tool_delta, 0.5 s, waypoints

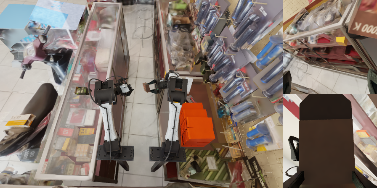R 66 959 620, -92 39 6, 24 69 -68, 51. L -74 961 648, 72 23 65, 43 59 -68, 91. Camera 1119, 1 86 51, 100 -2 0

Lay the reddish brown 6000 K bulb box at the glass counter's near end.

R494494499504497500485 L527549511482534522501
